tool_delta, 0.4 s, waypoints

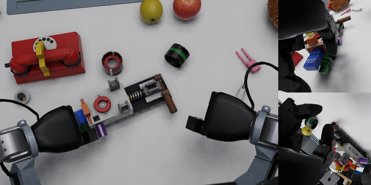R 150 689 180, -2 94 35, -100 -4 3, 26, tips 4 66 127, 3 100 122, -41 42 60. L -152 730 150, -8 98 19, -99 -5 -13, 68, tips 0 -45 120, -4 -128 127, -40 -49 61. Camera 776, 0 94 34, 100 0 0

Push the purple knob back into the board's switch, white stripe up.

R500500500500500500506t500501500i500498499 L501502500499500500506t501498500i500501500m500500500
